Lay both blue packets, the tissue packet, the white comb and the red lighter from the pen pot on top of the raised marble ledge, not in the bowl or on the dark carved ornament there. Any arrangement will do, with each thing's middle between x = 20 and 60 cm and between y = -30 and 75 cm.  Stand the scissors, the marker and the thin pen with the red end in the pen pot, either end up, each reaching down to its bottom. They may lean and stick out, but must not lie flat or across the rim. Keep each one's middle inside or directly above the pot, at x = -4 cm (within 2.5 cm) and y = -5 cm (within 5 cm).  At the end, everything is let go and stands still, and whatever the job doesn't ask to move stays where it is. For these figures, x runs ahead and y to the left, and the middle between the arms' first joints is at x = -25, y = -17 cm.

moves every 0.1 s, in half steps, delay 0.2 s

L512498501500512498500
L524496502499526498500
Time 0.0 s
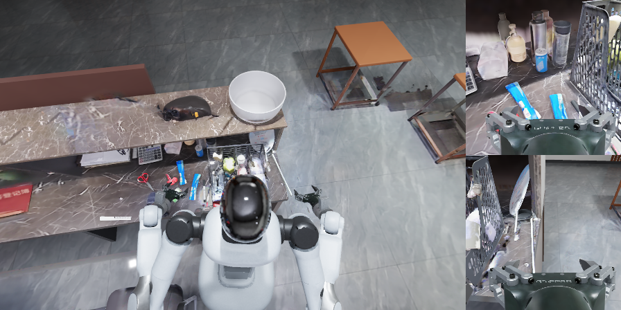C561 R599809366483558580598499521102e585769221 L428809372526559576595501468102e418760225

L537494500497544495500e394464547
L549492501497558493500e370458574
L549496501495566495460
L549494503496568493460
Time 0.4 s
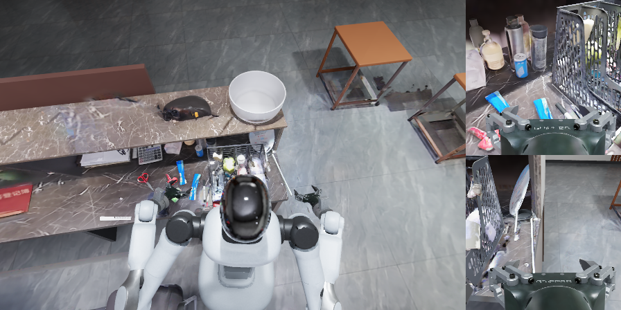C561 R599809366483558580598499521102e585769221 L436807372546558567584497445102e405756233

L551492504496568493460
L551496500493568494477
L554494496491570496489
L557496493488568499500
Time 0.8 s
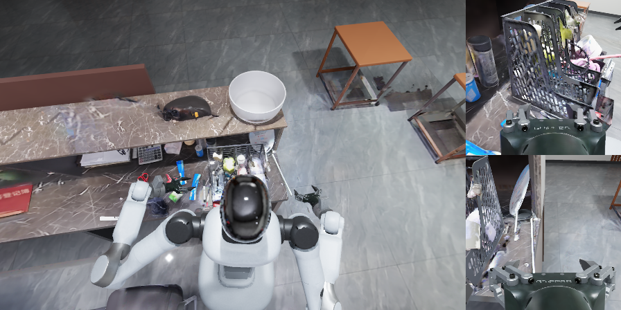C561 R599809366483558580598499521102e585769221 L451804372578556529540491409055e379745264

L559496485483558504500
L533502483483536510500
L520506476480534516500
L526506475483526510500e549376643
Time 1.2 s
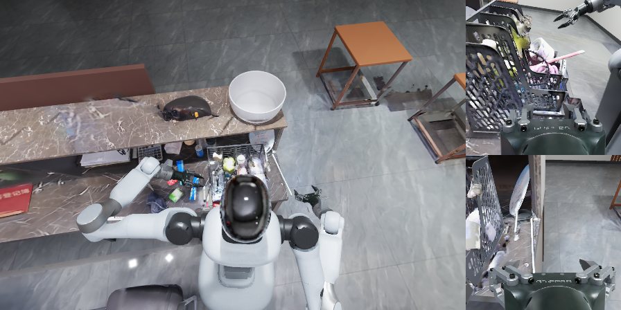C561 R599809366483558580598499521102e585769221 L462801370583556494504483402051e368723299

L540504462475520527500e551426605
L548502435459512542500
L553502432469512554500
L537522431479506563500
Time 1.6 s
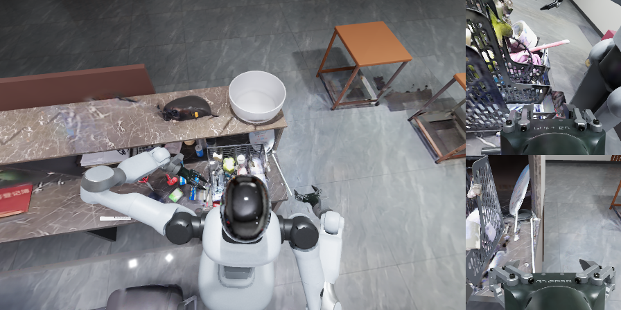C561 R599809366483558580598499521102e585769221 L468802364570565471494465407051e377696327

L524538440495512565500
L517550455510522564500
L512554460516524561500
L509554463517526557500e675458595
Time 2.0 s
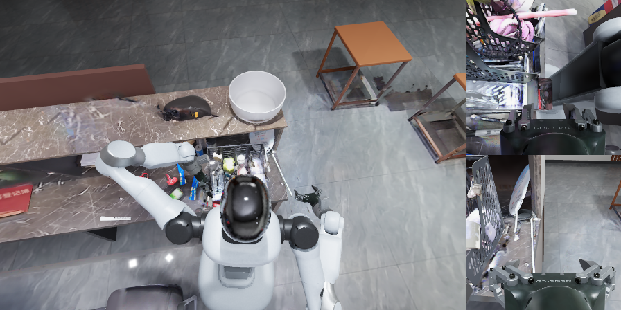C561 R599809366483558580598499521102e585769221 L474808354534586461508456410051e397680346

L507540471513522542500e666464570
L502530482509516531500
L498516491505506515500
L501504494e532492505
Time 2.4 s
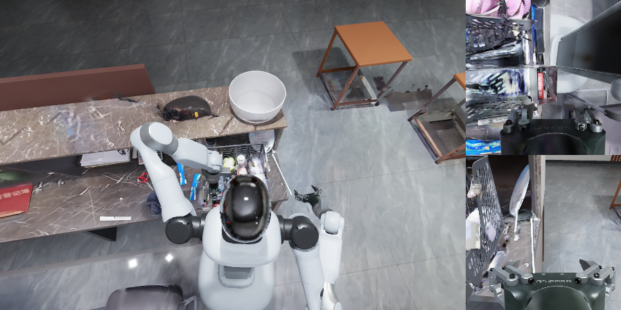C561 R599809366483558580598499521102e585769221 L476818348495595469508469405051e426672362

Le513492499
hold
hold
hold
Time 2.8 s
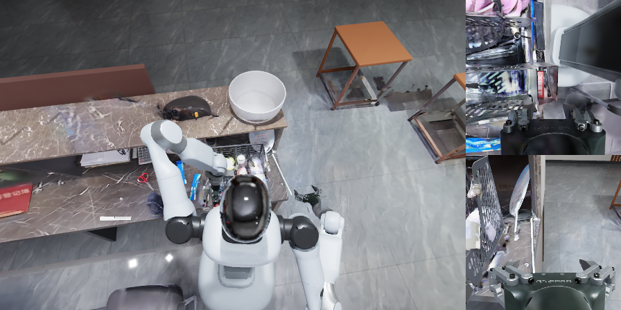C561 R599809366483558580598499521102e585769221 L476819348491595471507471405051e435671364

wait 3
L499518504508500502494
L499534506514500501494
L500546502518502502494e552502514
L500550502520502501500e568504516
L496552501512502501500
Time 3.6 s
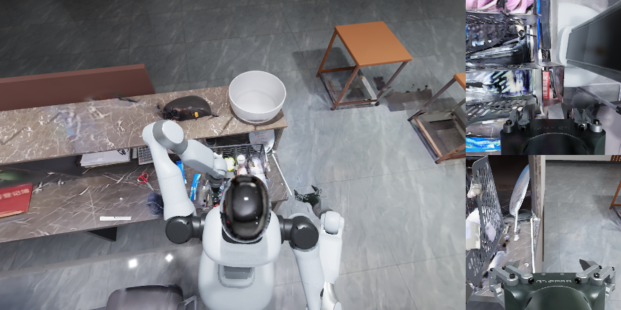C561 R599809366483558580598499521102e585769221 L476824349490597478508478403046e437673366

L495554495
L500548502
L501538504
L501532504
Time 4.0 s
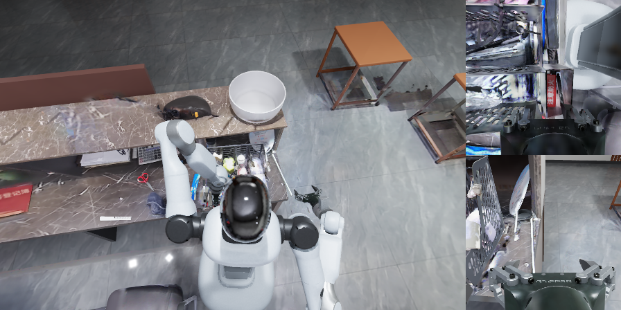C561 R599809366483558580598499521102e585769221 L476834349490598484508485401044e445677370

L501528504
L501520502512500501494
L502510500522500503494
L502504492524502502488
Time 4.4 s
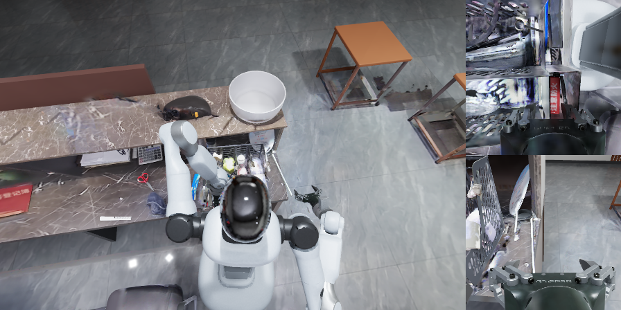C561 R599809366483558580598499521102e585769221 L476840349490598486508487401044e447683373

L503504495522502501491
L503500505516502502494e492520508
L504494517512502501500e479514503
L504486519511500498500
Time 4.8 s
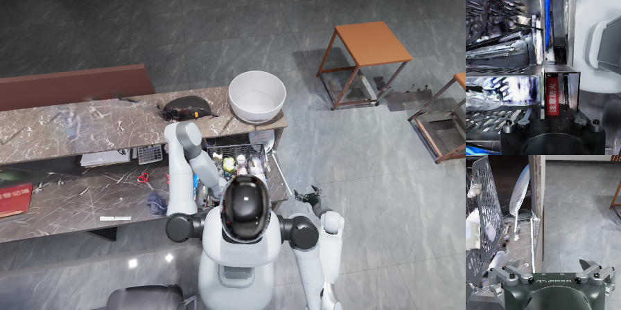C561 R599809366483558580598499521102e585769221 L475841349488599502508503400033e450685374

L503478521513500499500
L503472523513500499500
L504470526513500499500
L505468524512500501500
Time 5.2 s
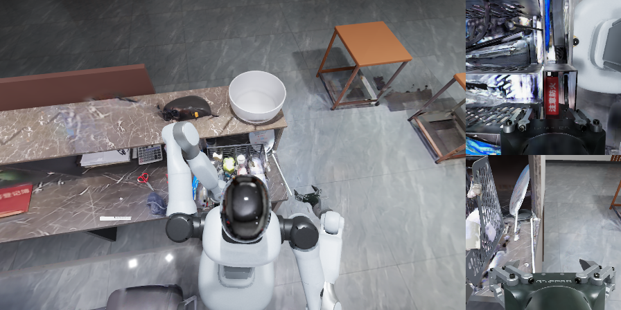C561 R599809366483558580598499521102e585769221 L475838350487599507508508401033e448685374

L505468524510502500500
L507468514508502500494e484476488
L507466506506500499494e484478488
L508462502505500497494
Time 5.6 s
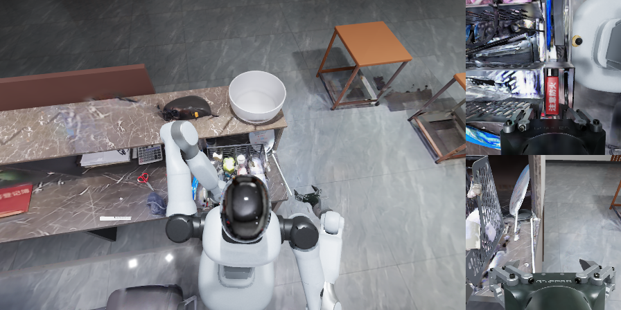C561 R599809366483558580598499521102e585769221 L475833350486599510508511401033e448680372

L508460502505502497488
L506454499499502498488
L505448497492500498488
L506448501492500498488e489432450
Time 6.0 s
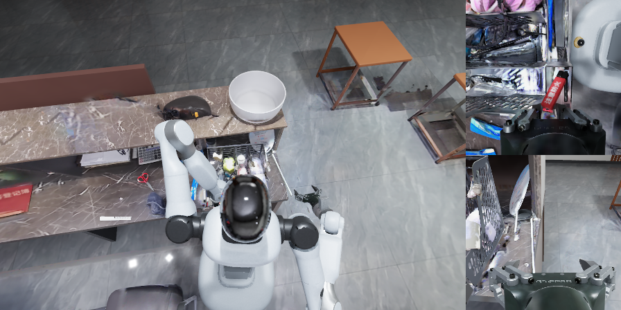C561 R599809366483558580598499521102e585769221 L475825349487598512508513401025e444674368

L506450501492500498494e505428446
L501456502492500500494
L501462504492500500494
L504478507497500497504e503470472
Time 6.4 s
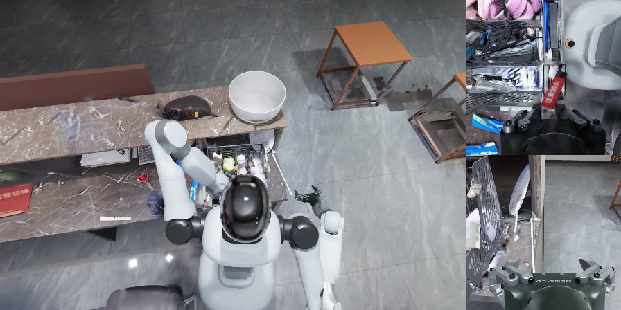C561 R599809366483558580598499521102e585769221 L475814348487599504508505400023e441661358

L506492510e517478481
L499498506
hold
hold
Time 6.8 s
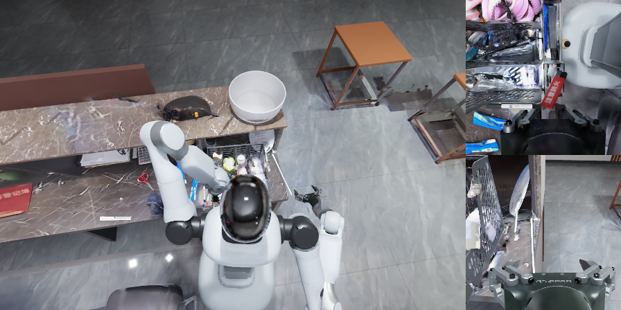C561 R599809366483558580598499521102e585769221 L476811349488599502508503400023e440657353

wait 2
L491486512501498494500
L480470524501496486500
L462446538500492475500e388458398
L451430550499488469500e375456360
L442418562500486465500
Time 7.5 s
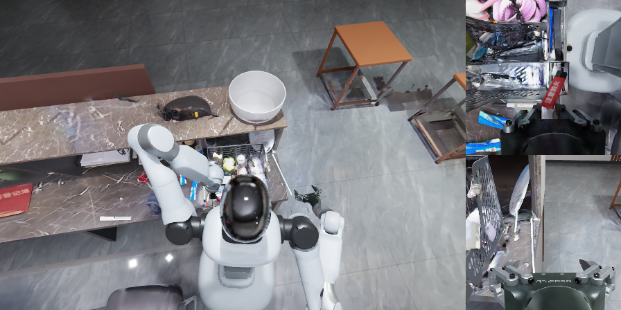C561 R599809366483558580598499521102e585769221 L473805353499600502509502400023e425654342

L443414567501484461500
L442414573501482461500e409514370
L440414578500484463500e434522398
L436416588504484466500
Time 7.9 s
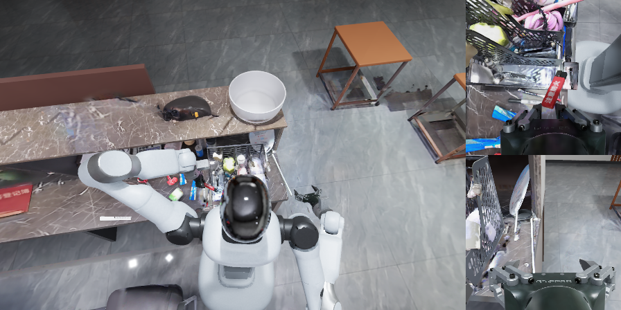C561 R599809366483558580598499521102e585769221 L463790363522598501517497401023e404652317

L437418592506482466500
L438424598506482473500
L436426604506482475500
L439432611507482479500e464540512
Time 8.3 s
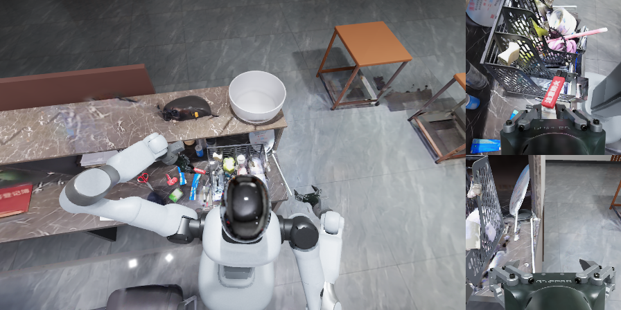C561 R599809366483558580598499521102e585769221 L452774378544589505525493403023e392658303

L438440617508480483500e468542523
L445444621509482488500
L446448623510482492500
L447456627511480496500
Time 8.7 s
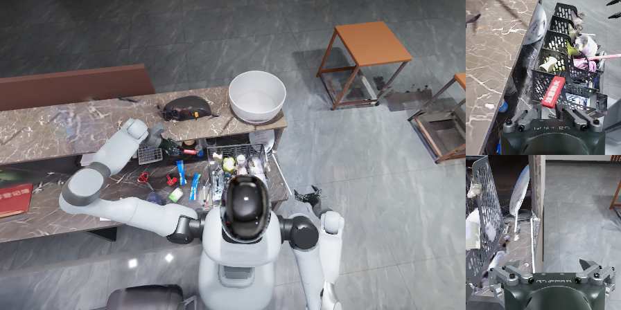C561 R599809366483558580598499521102e585769221 L441761399555582514535492407023e387664306

L449462628511480498500
L458496607508484502500e499524555
L467524589507486504500e494532550
L482546549504492501500
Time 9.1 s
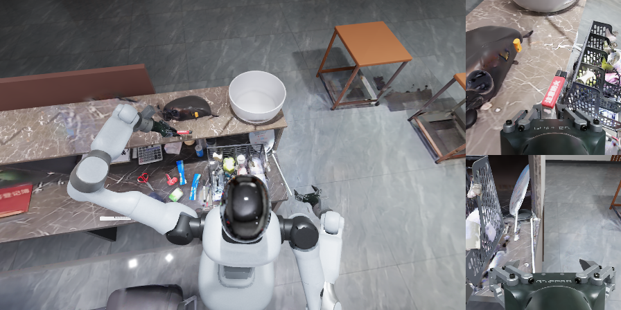C561 R599809366483558580598499521102e585769221 L431754423555579526547497412023e387667316

L493546521
L499528506500498498514
L500510502500498498513
L502500500500500500510
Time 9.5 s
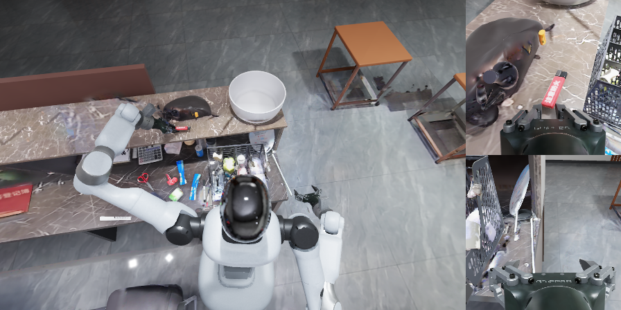C561 R599809366483558580598499521102e585769221 L428761432553579531551500414024e387672323

hold
hold
hold
hold
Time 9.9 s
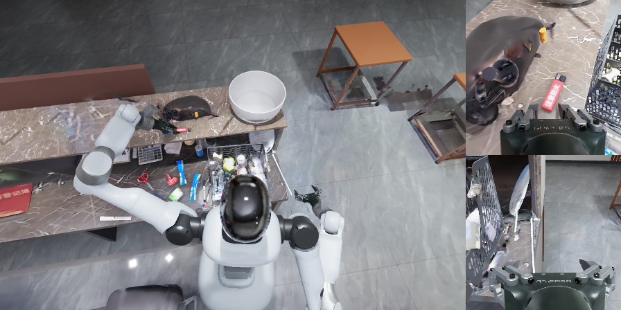C561 R599809366483558580598499521102e585769221 L428762432553579531551500414035e386672323

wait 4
L493478496
L486454490
L485446459499492506500
L489454424495486511500
L513498394493482513500e487480390
L526538383490476514500e496480394
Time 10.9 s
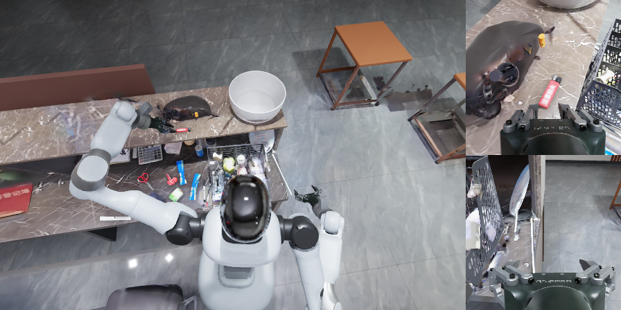C561 R599809366483558580598499521102e585769221 L425754426549581532554500416035e386669315

L539574380487474511500
L537584387487474511500
L536600400488472509500e519476463
L533606413488472507500e525470489
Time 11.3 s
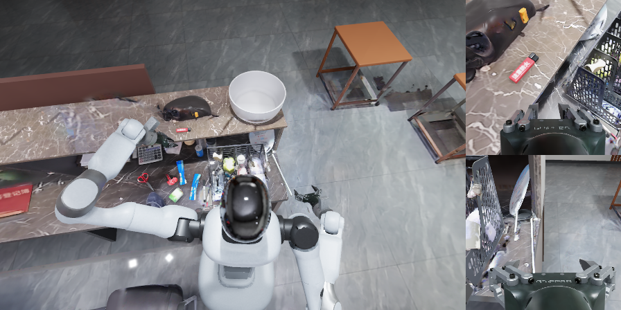C561 R599809366483558580598499521102e585769221 L429763404533587536572501430035e386665296

L528618424488472505524
L527624437491470502524
L529628445492468500517e493514564
L526628451492470498505e487528581
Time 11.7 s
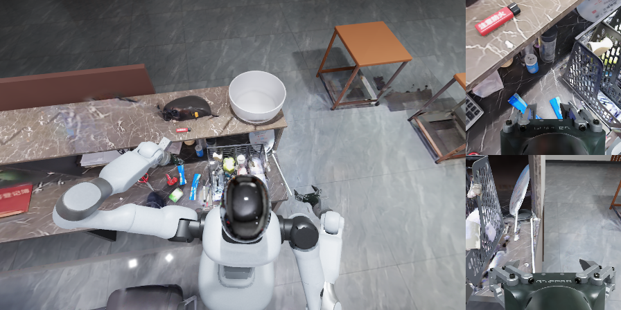C561 R599809366483558580598499521102e585769221 L433782393522590537584502446048e387663296

L521626454494470501500
L525626456494468499500
L528618459494472499500
L525612463494472499500
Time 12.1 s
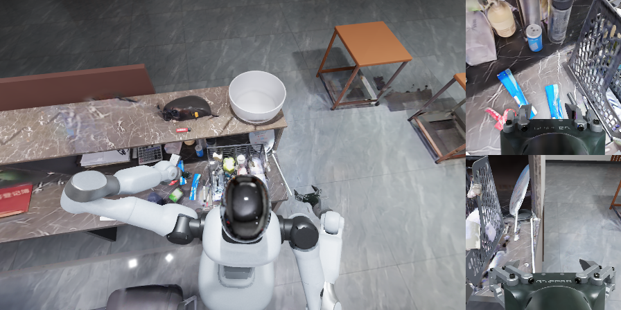C561 R599809366483558580598499521102e585769221 L437807385513592538595501467059e382673309

L519584474496478499500
L511562480496484499500
L505528495500492500500e495536513
L500510498e494518499
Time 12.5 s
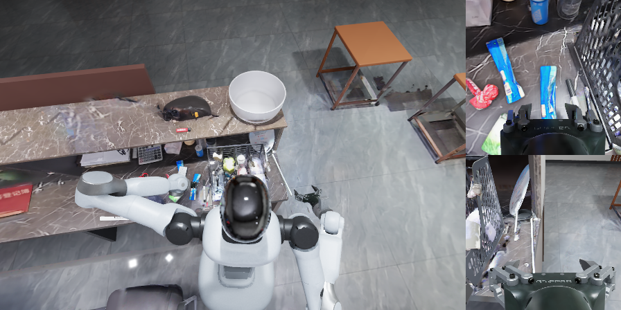C561 R599809366483558580598499521102e585769221 L441827378506593537599500484059e374695320

hold
hold
hold
L499522506
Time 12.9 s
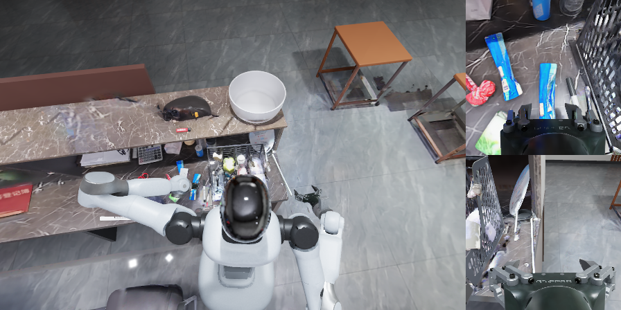C561 R599809366483558580598499521102e585769221 L441830377506593537599499487059e374700322

L502546511500504500500
L501558515
L499558520
L499548520
L500538516
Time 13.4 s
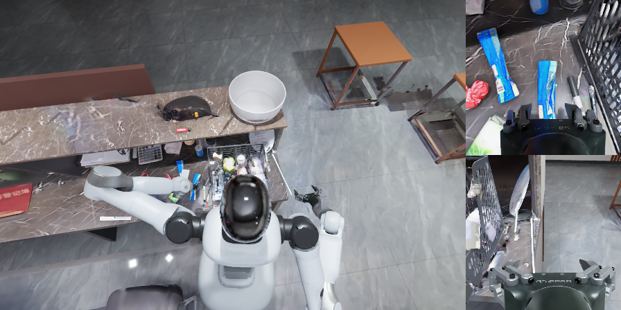C561 R599809366483558580598499521102e585769221 L442840380506593537599499485059e377702331

L500520510500500500460
L499506504500502500460
L500500502500500500460
L500500502500500500460
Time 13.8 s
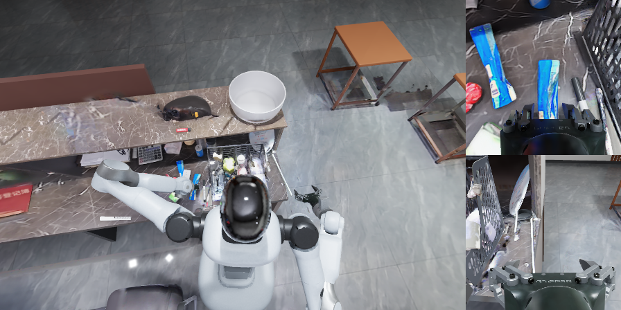C561 R599809366483558580598499521102e585769221 L442845382506593537599499485046e380704337

L500500502500500500460
L500500502500500500460
L499484496
L498466491
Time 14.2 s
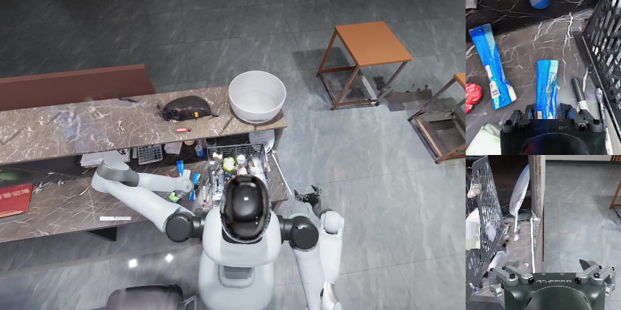C561 R599809366483558580598499521102e585769221 L442845382506593537599499484042e379704337

L500446484
L500436482e461500413
L505458487e473508438
L508486494
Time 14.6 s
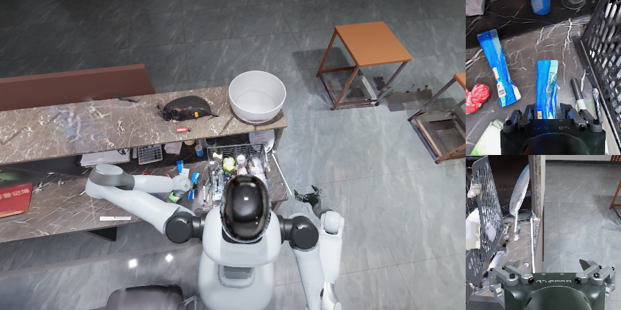C561 R599809366483558580598499521102e585769221 L441835380506593536599500484042e376702329

L501500496
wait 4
L488480497502502500490
L474458498502506500490
L457426498503508497490
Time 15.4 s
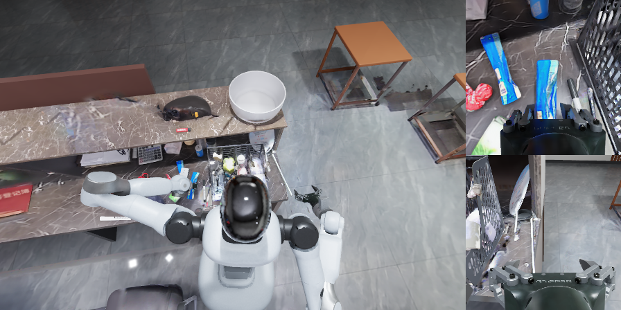C561 R599809366483558580598499521102e585769221 L441833379506593537599500484042e374701322

L444400501505510495490
L418378501508510500490e587270444
L410378499508510502490
L421386494506512499490
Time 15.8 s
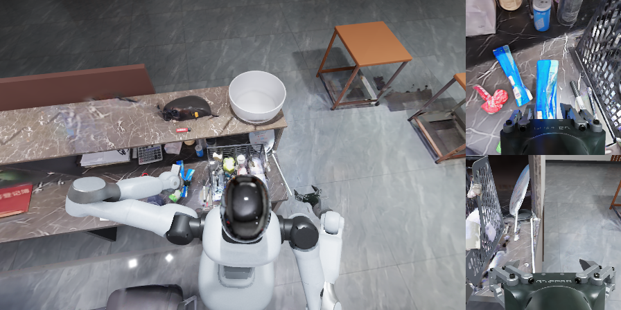C561 R599809366483558580598499521102e585769221 L433817379512592538597498477042e377683308

L418384499506512501490
L416382501506510501490
L415380505508510500490
L413382512506510499490
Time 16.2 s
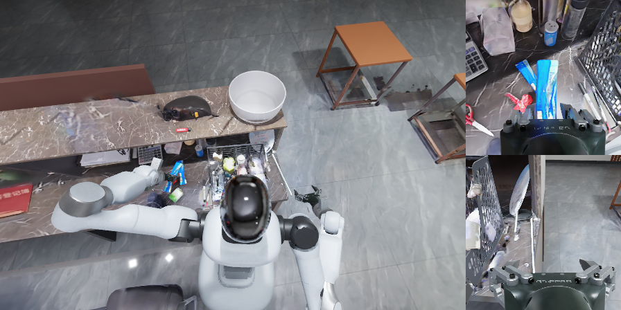C561 R599809366483558580598499521102e585769221 L418793378517590540594498467042e394655290

L411382520506510499490
L410388542506510501490
L406394558503508503490
L414408587501508504490e480506549
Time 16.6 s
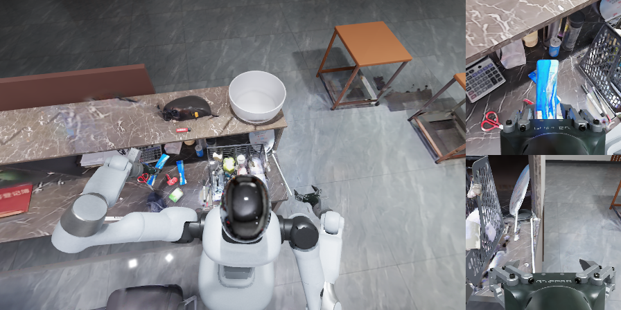C561 R599809366483558580598499521102e585769221 L403770379522588541591497458042e404649279

L419424606501506506490e471510578
L434448624499504506490
L440462634494502507490
L451480638492502506490
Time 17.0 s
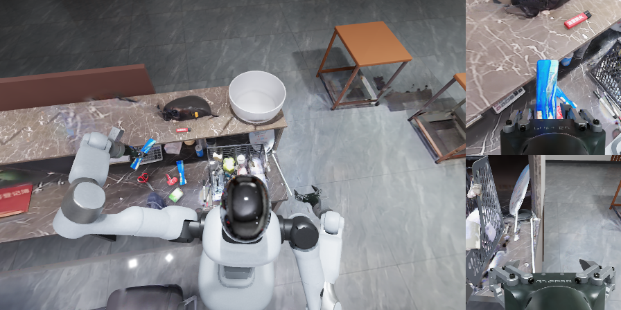C561 R599809366483558580598499521102e585769221 L388755396523589539588498453042e401650290

L454486641494500507490
L462516616497498505490
L470540594499498506490
L485552548e507530567
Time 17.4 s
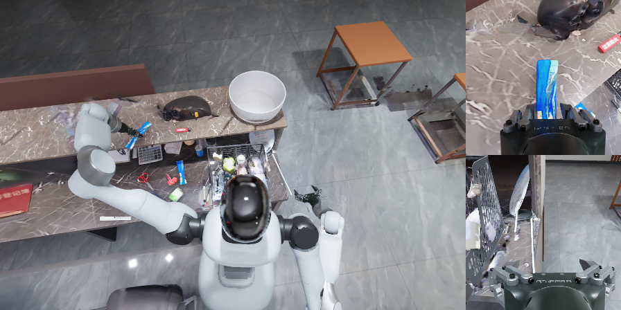C561 R599809366483558580598499521102e585769221 L380753421520592533588499452042e399655316

L495548523e505518538
L497528505500500500518
L500512500498500500518
L502500500500502500516
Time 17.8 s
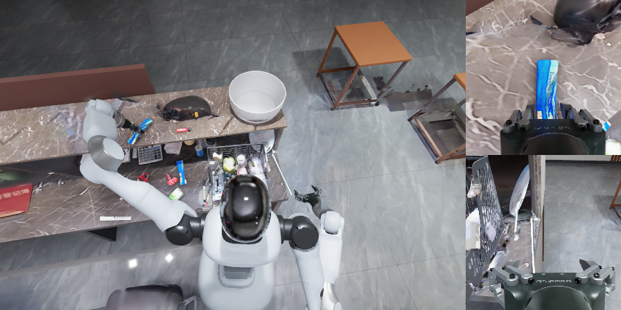C561 R599809366483558580598499521102e585769221 L377762430518593533588500453042e399660329

L501498502500502500505
hold
hold
hold
